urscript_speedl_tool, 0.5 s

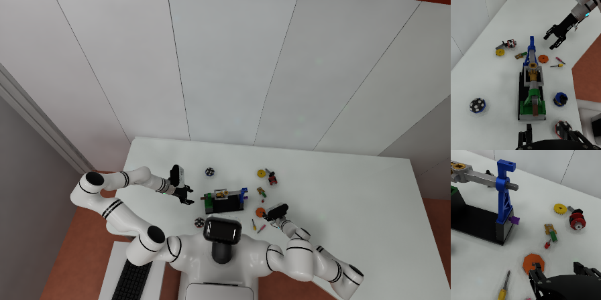R 265 1339 430, -18 79 59, 90 -11 41, 62. L -134 1224 465, 55 83 7, 13 0 -99, 49. Camera 1423, 2 86 51, 100 -3 0

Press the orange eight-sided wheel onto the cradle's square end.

speedl(in_tool([-0.030, -0.049, -0.013, -0.08, 0.14, 0.30]), a=5) # right
rq_move(0) # right
speedl(in_tool([0.000, 0.000, 0.000, 0.00, 0.00, 0.00]), a=5) # left
rq_move(50) # left
